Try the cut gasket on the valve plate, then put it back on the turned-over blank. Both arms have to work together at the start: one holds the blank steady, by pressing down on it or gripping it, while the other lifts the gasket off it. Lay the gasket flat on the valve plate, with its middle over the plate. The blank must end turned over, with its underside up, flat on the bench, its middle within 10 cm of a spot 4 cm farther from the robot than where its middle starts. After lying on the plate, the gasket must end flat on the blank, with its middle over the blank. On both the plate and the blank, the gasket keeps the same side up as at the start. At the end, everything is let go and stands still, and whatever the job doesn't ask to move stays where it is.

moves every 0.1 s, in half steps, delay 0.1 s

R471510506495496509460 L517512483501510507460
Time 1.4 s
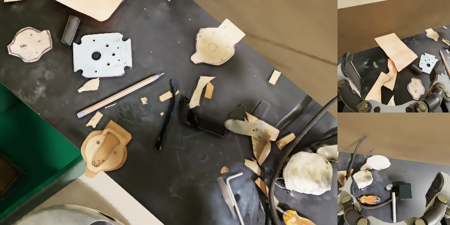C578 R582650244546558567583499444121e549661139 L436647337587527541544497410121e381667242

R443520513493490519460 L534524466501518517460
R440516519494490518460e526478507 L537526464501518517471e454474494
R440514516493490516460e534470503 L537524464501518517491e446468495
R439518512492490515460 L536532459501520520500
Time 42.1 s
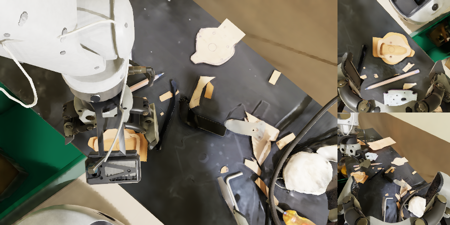C578 R533644255468509594595500532120e566614120 L477683272505592462401502490120e435556285

L479454531488472495500
L477458532485472494500
L485476520492484496500e452500511
L496492508
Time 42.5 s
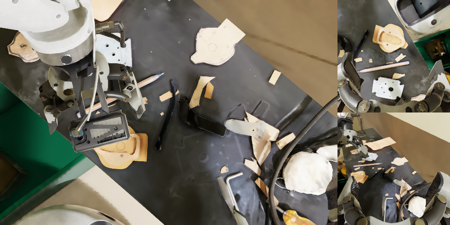C578 R533644255468509594595500532120e566614120 L473674277516588455404503472120e423553287

hold
hold
hold
hold
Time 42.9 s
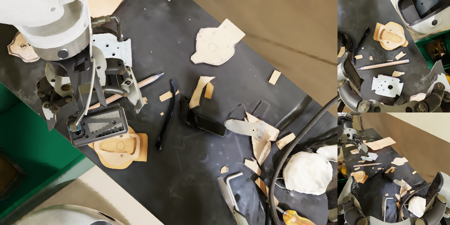C578 R533644255468509594595500532120e566614120 L473674278517588456404504471120e421553287

hold
hold
hold
hold
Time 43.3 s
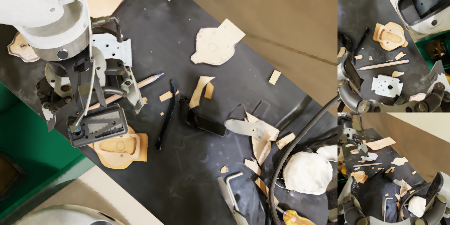C578 R533644255468509594595500532120e566614120 L473674278517588456404503471120e421553287

hold
hold
hold
hold
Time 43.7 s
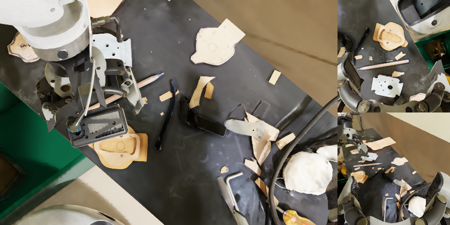C578 R533644255468509594595500532120e566614120 L473674278517588456404503471120e421553287

hold
hold
hold
hold
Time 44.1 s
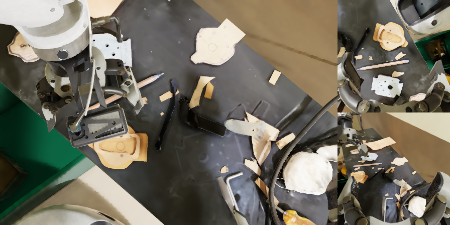C578 R533644255468509594595500532120e566614120 L473674278517588456404503471120e421553287

done
